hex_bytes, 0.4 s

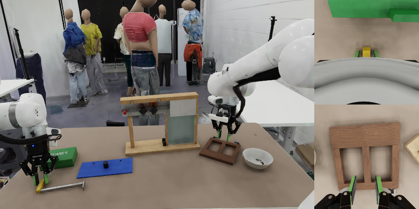R 295 517 847, -6 99 -11, -80 1 60, 40. L -484 562 644, 8 93 -36, 98 0 19, 34. Camera 581, -2 37 93, 100 4 0

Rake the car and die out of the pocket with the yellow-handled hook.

9C77436C37E2755B6A8C87FB7FE8038097F87FEFF8
